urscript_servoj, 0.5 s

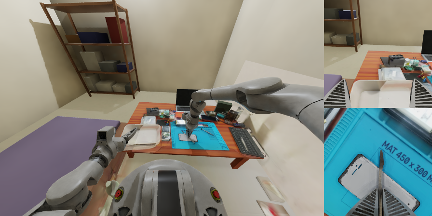R joints 38 -26 -121 -62 103 -62 1, 533 -201 26, 0 0 -100, 56 -83 0, 5. L joints 106 -1 -6 -166 -4 42 -3, 404 248 262, 93 0 -37, 0 -100 1, 119. Base. Camera 39 25 689, 81 0 -59, 0 -100 0
servoj([0.6705, -0.4478, -2.1039, -1.0888, 1.7920, -1.0766, 0.0245]) # right
rq_move(244) # right
servoj([1.8511, -0.0185, -0.1037, -2.9027, -0.0658, 0.7313, -0.0549]) # left
rq_move(3) # left
set_base([0.000, 0.000, 0.0000])

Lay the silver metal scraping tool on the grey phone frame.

servoj([0.6661, -0.4430, -2.1068, -1.0818, 1.7873, -1.0743, 0.0273]) # right
rq_move(200) # right
set_base([0.000, 0.000, -0.0002])
